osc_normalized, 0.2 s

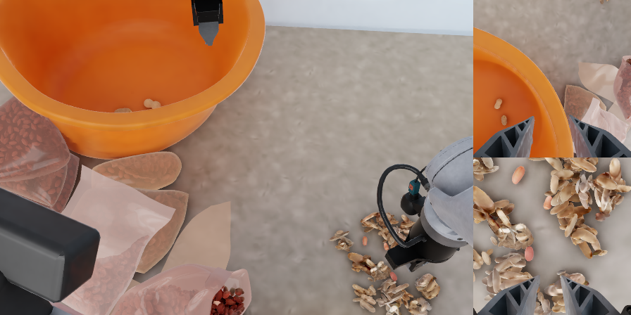R 420 -289 49, 0 0 -100, 75 -66 0, 17. L 470 90 353, 0 0 -100, -87 -49 0, 28. Camera 1 -166 856, 51 23 -83, 41 -91 0

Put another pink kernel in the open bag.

[-0.005, 0.004, -0.062, 0.000, -0.005, 0.068, 0.59, 0.000, 0.000, 0.000, 0.000, 0.000, 0.000, 0.30]
